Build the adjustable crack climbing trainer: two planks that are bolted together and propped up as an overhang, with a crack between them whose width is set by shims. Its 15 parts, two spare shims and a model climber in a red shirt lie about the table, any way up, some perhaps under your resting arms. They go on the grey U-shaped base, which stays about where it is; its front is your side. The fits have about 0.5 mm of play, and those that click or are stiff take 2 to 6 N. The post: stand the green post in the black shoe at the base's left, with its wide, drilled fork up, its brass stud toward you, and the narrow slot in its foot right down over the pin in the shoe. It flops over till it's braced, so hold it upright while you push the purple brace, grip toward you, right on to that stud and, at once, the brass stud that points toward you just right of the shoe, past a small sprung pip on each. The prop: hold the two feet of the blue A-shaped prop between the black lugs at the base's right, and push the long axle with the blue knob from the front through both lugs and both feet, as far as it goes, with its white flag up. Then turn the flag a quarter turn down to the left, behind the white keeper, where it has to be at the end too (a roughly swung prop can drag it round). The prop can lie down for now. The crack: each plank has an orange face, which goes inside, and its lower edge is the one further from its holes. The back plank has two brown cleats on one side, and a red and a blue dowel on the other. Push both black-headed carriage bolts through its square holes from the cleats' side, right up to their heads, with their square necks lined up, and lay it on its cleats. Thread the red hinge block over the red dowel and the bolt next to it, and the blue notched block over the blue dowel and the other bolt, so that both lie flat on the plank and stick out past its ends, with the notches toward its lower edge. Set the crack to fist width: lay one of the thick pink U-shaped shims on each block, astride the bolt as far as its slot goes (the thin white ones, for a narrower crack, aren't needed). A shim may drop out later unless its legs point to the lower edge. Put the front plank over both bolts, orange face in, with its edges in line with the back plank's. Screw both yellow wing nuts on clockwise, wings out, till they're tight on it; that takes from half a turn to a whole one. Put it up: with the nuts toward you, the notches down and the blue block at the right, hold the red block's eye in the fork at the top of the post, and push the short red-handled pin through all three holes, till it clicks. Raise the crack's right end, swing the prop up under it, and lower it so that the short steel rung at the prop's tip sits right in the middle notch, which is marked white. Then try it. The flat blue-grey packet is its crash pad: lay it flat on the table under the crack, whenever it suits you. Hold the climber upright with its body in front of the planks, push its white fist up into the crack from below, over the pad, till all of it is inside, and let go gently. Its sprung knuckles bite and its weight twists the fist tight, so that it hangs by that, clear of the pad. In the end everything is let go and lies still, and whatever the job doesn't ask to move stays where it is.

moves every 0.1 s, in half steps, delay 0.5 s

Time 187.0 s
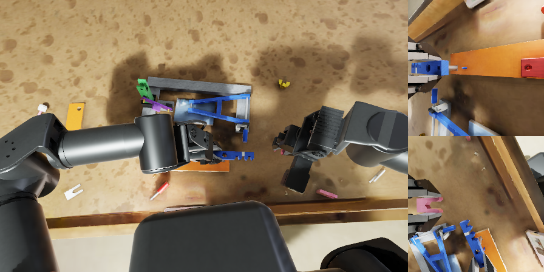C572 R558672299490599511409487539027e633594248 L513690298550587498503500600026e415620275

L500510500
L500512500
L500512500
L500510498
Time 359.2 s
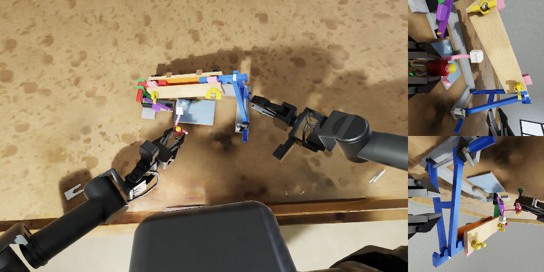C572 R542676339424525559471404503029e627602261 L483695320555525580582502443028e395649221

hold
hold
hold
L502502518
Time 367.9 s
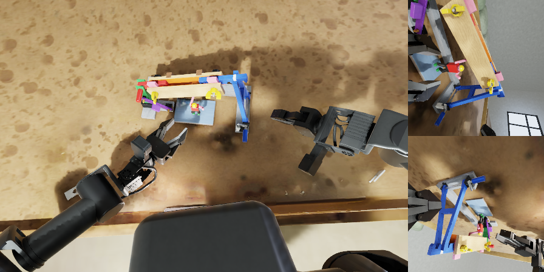C572 R554666323438562548436425514000e636601235 L483681321560518578580499440046e392647219

R476514498492492481500
R474516500492492481500
R476518504492494481500
R476520504490494481500
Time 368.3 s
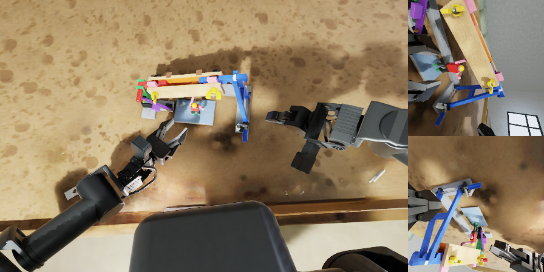C572 R550668323446573541425436516000e635598243 L483681321560518578580499440046e392647219

R472526504490492479500
R469528505488490479500
R465534505486490477500
R463538507486490473500
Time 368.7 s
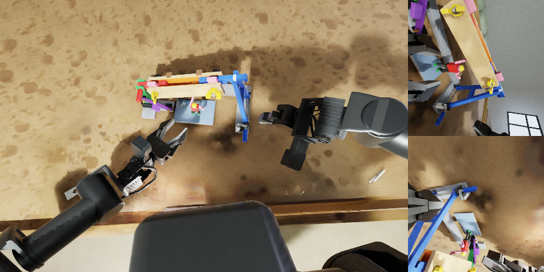C572 R545672322456583533416449517000e630595255 L483681321560518578580499440046e392647219

R461542509484488475500
R465544511484488477500
R475544512489492483500
R479542508495496492500
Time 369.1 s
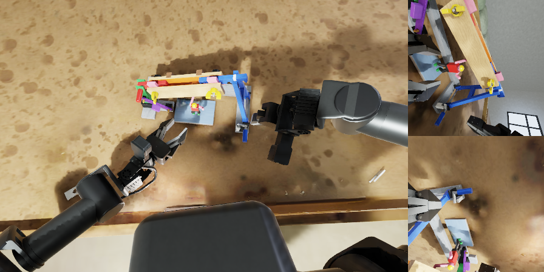C572 R540678323468592523408464516000e621591269 L483681321560518578580499440046e392647219

R490540503
R496538502
R500522500
R500508498
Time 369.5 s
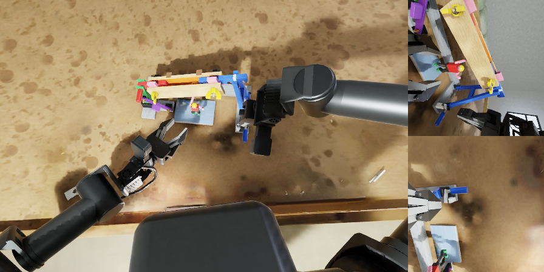C572 R534685325481597513403480512000e609590282 L483681321560518578580499440046e392647219

hold
hold
R500506500
R500512500
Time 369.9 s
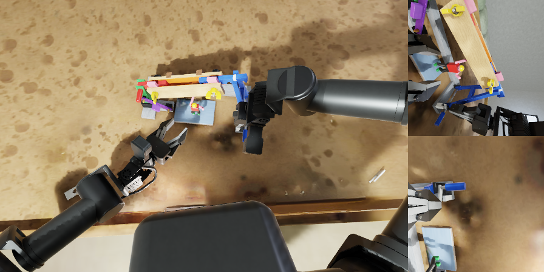C572 R532692326484598511402482511000e603592286 L483681321560518578580499440046e392647219

R502514500
R502510500
R500510502
R500512502
R502514500
R502510500498500498500
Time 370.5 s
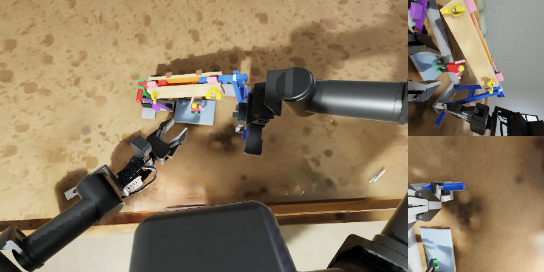C572 R532693326484598511402482511000e603593287 L483681321560518578580499440046e392647219

R500510500
R500510500
R502510498
R502510500
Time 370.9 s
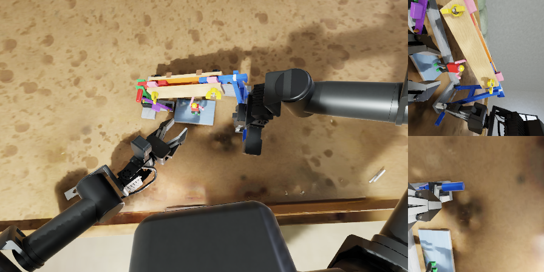C572 R532695326484598511402482511000e602594287 L483681321560518578580499440046e392647219

R500510500
R500510498
R500510498
R500510500
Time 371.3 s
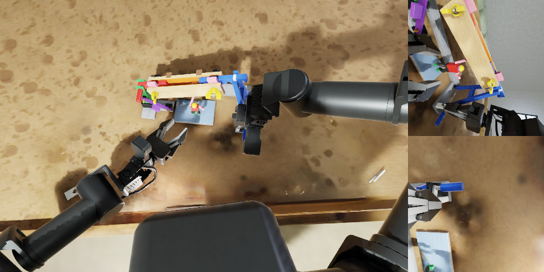C572 R532697327485598510402483512000e601594288 L483681321560518578580499440046e392647219

R500510500
R500510500
R500512500
R502508500
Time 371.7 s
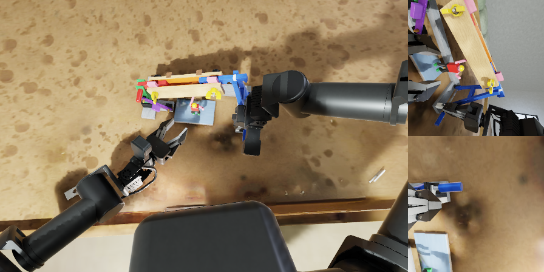C572 R532699327485598510402483512000e601595288 L483681321560518578580499440046e392647219

R502504498
R500500500
hold
hold
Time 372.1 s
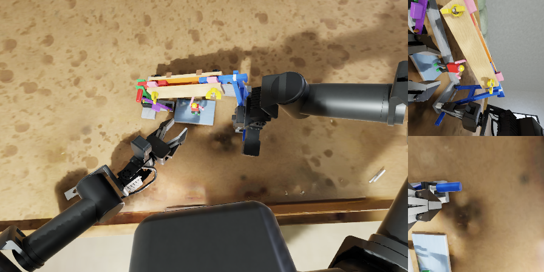C572 R532700327484598510402483511000e600596288 L483681321560518578580499440046e392647219

hold
R500488500
R500476500
R504460496500500500540
R506450495502500502540
R520446482502500502540
R535446469500500500521
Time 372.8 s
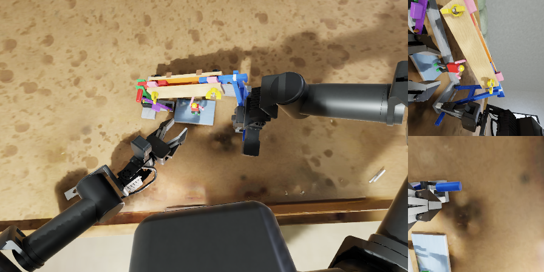C572 R532700327485598510402483512000e600595288 L483681321560518578580499440046e392647219

R539452465500500500509
R537456465
R526468474
R518478483
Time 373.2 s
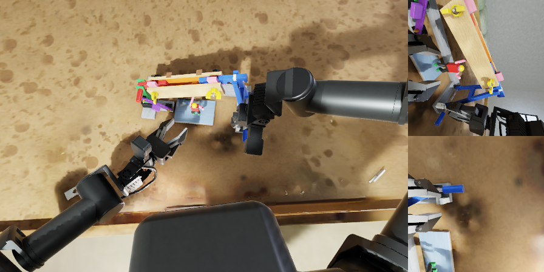C572 R533693325485598510402484512034e604592286 L483681321560518578580499440046e392647219

R509488493
R504496498
hold
hold
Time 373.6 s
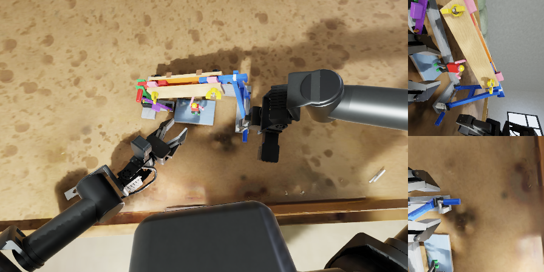C572 R540684318485598510402484512049e613588278 L483681321560518578580499440046e392647219

hold
hold
hold
hold
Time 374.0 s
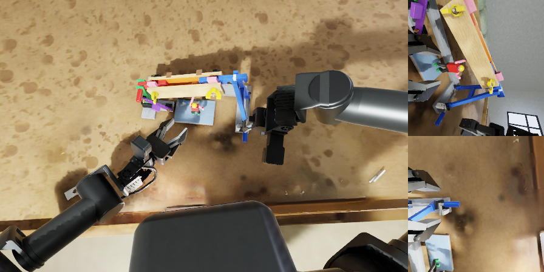C572 R542682317485598510402484512049e616588276 L483681321560518578580499440046e392647219

hold
hold
hold
hold
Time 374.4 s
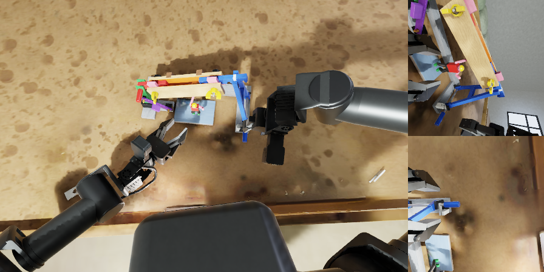C572 R542682317485598510402484512049e616588276 L483681321560518578580499440046e392647219

hold
hold
hold
hold
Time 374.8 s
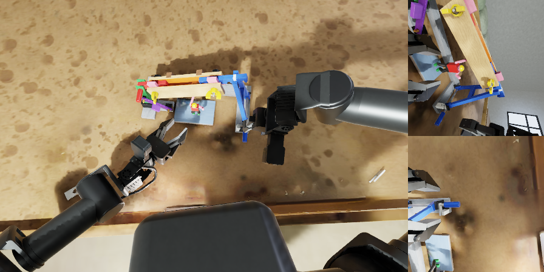C572 R542682317485598510402484512049e616588276 L483681321560518578580499440046e392647219

done
